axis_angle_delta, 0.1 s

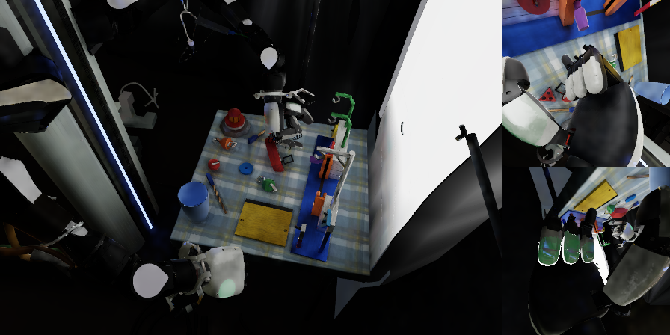R 350 -300 113, -34 83 -45, -92 -18 36, 65, tips 47 123 71, 58 37 85, 27 85 -4, 45 78 -12, 57 81 -32. L 515 132 83, 51 32 -80, -20 -86 -48, 60, tips 35 -116 75, 39 -33 83, 18 -76 6, 34 -76 -8, 48 -75 -21. Camera 505 -573 815, -13 59 -79, 98 21 0

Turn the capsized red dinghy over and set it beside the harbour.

right position: 0.0 0.0 0.0; gripper: 7.1; thumb: 0.0 -0.1 0.0; index: 0.0 0.0 0.0
left position: -1.5 0.8 -0.2; rotation: -0.49 0.62 0.61 9.8; gripper: 5.1; thumb: 0.0 0.1 0.0; index: 0.0 0.0 0.0
